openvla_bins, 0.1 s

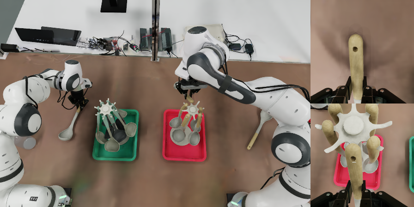R 162 -36 1010, 2 67 74, -100 8 -5, 21. L -499 31 1349, -12 73 67, 96 26 -10, 21. Camera 1267, 2 -42 -91

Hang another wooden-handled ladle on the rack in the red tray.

128 128 128 128 128 128 106 130 124 119 128 129 130 0
